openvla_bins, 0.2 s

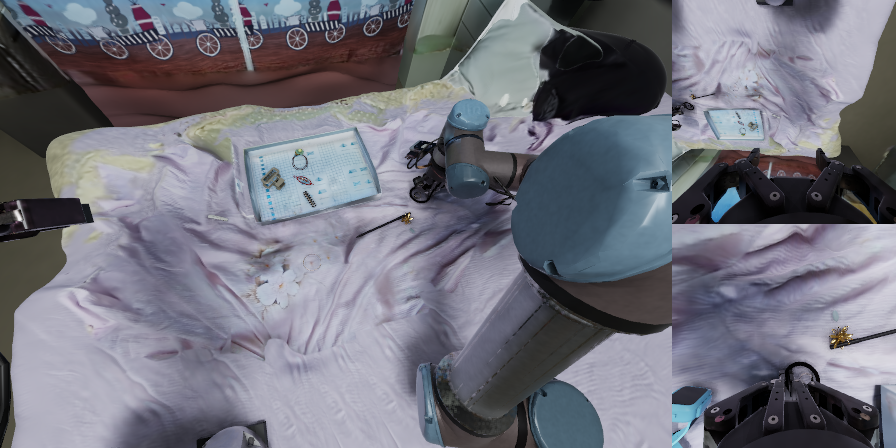R 277 -94 868, 2 41 91, -98 19 -6, 8. L -342 -3 346, -9 -9 99, -98 21 -7, 88. Camera 785, 0 -41 -91

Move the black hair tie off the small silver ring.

128 128 128 128 128 128 0 128 128 128 128 128 128 255
